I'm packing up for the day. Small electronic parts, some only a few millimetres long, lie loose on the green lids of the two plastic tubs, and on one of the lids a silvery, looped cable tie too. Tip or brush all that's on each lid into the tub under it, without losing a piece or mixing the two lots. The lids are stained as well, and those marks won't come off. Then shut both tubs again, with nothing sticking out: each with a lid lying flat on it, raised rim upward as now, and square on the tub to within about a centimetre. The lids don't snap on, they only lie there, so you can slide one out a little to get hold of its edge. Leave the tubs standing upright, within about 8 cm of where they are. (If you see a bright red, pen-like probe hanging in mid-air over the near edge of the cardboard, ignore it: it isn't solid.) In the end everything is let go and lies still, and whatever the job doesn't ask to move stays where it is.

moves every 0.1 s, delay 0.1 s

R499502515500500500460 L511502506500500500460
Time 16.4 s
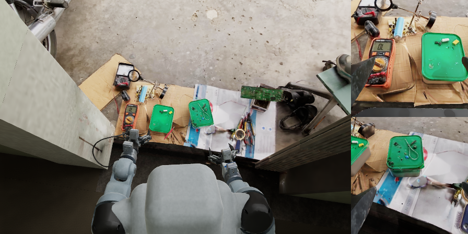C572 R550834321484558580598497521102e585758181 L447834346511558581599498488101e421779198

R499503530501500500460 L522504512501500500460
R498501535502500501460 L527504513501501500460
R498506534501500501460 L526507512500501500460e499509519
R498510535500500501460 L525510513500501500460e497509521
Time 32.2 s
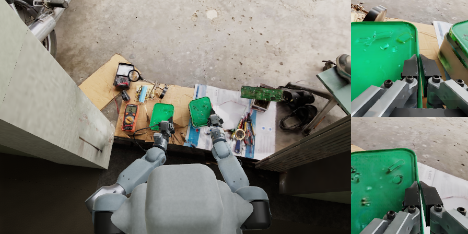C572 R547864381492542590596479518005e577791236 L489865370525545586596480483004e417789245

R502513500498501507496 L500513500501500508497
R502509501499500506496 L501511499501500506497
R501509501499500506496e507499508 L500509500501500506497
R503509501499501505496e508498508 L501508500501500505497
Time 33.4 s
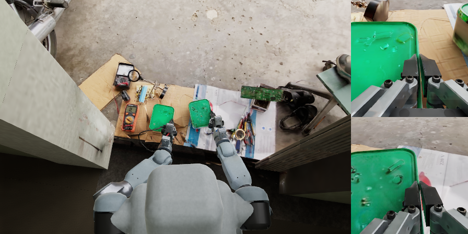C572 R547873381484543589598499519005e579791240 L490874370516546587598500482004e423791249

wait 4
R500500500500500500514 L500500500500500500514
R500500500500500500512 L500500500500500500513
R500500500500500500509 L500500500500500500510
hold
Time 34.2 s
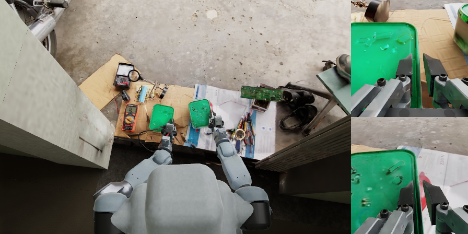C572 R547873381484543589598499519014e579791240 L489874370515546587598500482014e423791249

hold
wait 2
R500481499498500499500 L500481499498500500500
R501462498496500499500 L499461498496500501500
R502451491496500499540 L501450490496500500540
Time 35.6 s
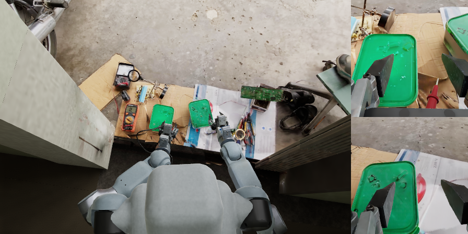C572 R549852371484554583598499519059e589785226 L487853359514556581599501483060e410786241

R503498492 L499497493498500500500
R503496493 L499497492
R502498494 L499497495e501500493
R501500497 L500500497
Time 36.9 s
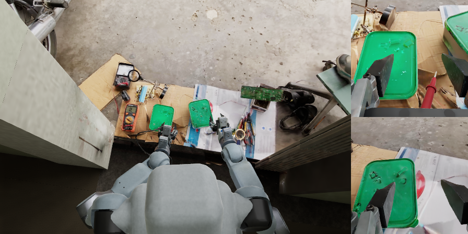C572 R550850368484555582598500519059e590784223 L486852356514558580599500483060e409786239

hold
hold
hold
hold
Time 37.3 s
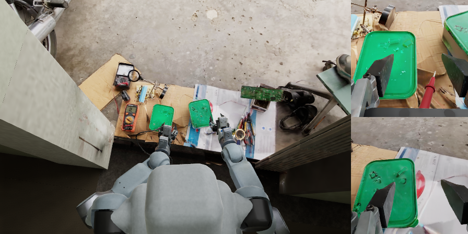C572 R550850368484555582598500519059e590784223 L487852356514558580599500483060e409786238

hold
hold
hold
hold
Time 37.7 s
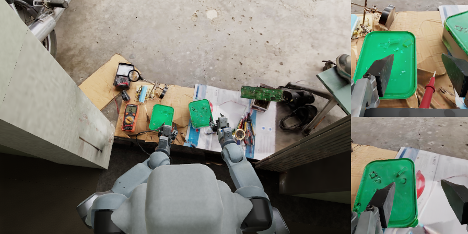C572 R550850368484555582598500519059e590784223 L487852356514558580599500483060e409786238

hold
hold
hold
hold
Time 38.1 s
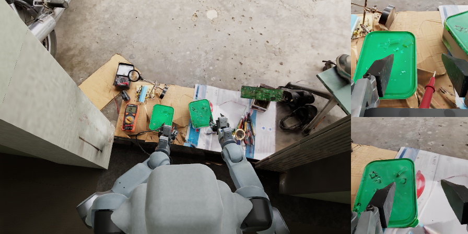C572 R550850368484555582598500519059e590784223 L487852356514558580599500483060e409786238

done
